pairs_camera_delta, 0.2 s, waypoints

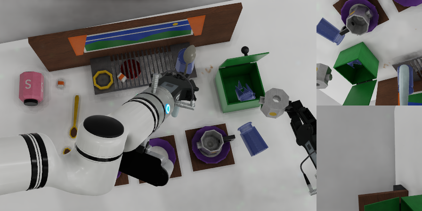R 294 11 843, -32 -85 42, 2 44 90, 28. L 47 -51 751, 35 -33 88, -92 -31 25, 6. Camera 929, 0 -29 -96

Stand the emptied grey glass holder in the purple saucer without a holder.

R: position x=+0 y=-1 z=+0 rotation rx=+0.2 ry=+0.1 rz=-0.1 grip=-28 | L: position x=-38 y=+11 z=+7 rotation rx=-7.0 ry=-3.6 rz=-4.2 grip=-6
